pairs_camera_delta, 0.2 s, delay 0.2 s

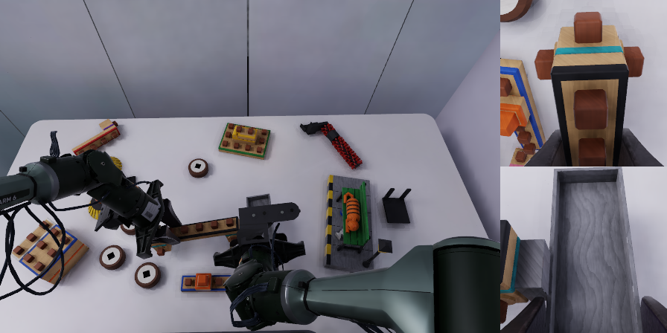R 23 151 638, 9 -8 99, 98 -15 -10, 53. L -159 136 654, 45 57 69, -6 -75 66, 31. Camera 704, 0 -55 -83

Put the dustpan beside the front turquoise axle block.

R: position x=+0 y=+0 z=+0 rotation rx=+0.0 ry=+0.1 rz=-0.2 grip=-35 | L: grip=-31
